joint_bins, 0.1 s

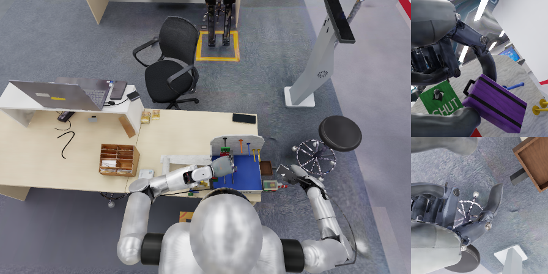R joints -8 -42 11 -92 7 28 14, 402 -353 134, -7 49 -87, 98 -11 -15, 40, tips 47 118 110, 43 169 117, 15 109 55, -1 115 59, -24 114 57. L joints -55 14 -75 -93 -64 -9 -2, 376 -56 262, 58 -34 -74, -12 86 -49, 29, tips 41 -120 92, 44 -146 128, 17 -105 64, 1 -110 63, -23 -110 63. Camera -19 39 1316, 47 3 -88, 4 -100 -1

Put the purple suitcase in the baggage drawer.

127 128 128 128 128 128 128 101 128 128 128 128 128 128 128 128 128 128 128 128 128 128 128 128 128 128 128 128 128 128 0 128 128 128 128 128 128 128 128 128 128 128 128 128 128 128
